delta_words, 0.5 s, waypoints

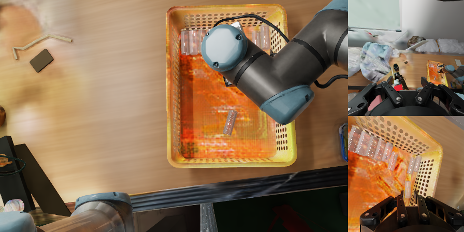R 84 854 222, 29 96 8, 92 -30 27, 35. L -505 199 -36, -3 88 47, 99 -4 14, 88. Camera 906, -15 98 15, 99 15 0

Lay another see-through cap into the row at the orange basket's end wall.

R right 7 down 28 away 3 tipaway 0 close 1
